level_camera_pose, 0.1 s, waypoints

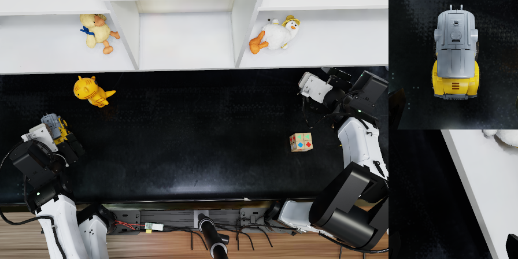R 372 763 338, -12 66 74, 38 -66 65, 85. L -386 795 161, -33 70 63, 89 0 46, 91. Camera 880, 1 97 25, 100 -1 0
R593691334488566574538434565085 L403699290467570563589500546091

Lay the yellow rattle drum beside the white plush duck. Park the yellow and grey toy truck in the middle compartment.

R598694326481566573555446563081 L403699290467570564589500545092
